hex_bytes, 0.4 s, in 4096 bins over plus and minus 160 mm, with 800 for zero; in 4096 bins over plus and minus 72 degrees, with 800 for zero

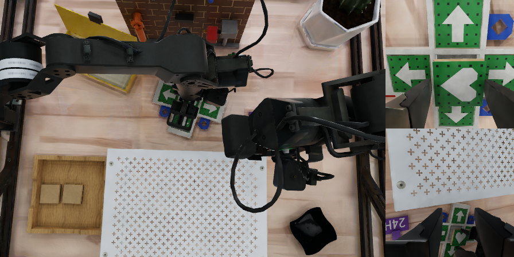R 99 525 35, -44 88 -18, -89 -45 3, 28. L -6 690 174, 0 100 0, -29 0 -96, 46. Camera 742, 0 99 14, 100 0 0

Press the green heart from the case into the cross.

800800800800800800A6C7E37FB8878097E581781E
